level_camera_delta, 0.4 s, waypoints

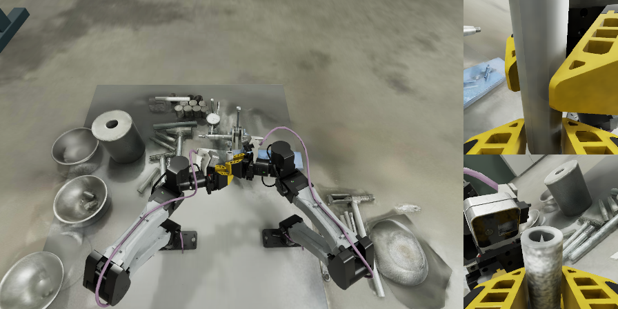R 9 692 386, -96 18 23, 29 50 82, 24. L 6 728 363, 95 16 28, 33 -49 -81, 24. Camera 969, 2 85 52, 100 -2 0

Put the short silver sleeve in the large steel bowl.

R557502525491519497514 L481498503499496501476
